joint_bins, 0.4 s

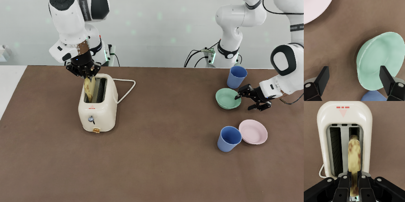R joints 9 -17 2 -130 0 112 12, 441 -306 206, -1 0 -100, 1 -100 0, 11. L joints -4 0 8 -136 -27 119 49, 433 377 39, -19 -43 -88, -38 -80 47, 82. Camera 1039 -49 884, -59 0 -81, -1 100 1

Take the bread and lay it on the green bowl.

128 125 127 137 129 117 126 0 134 128 133 148 122 98 129 255
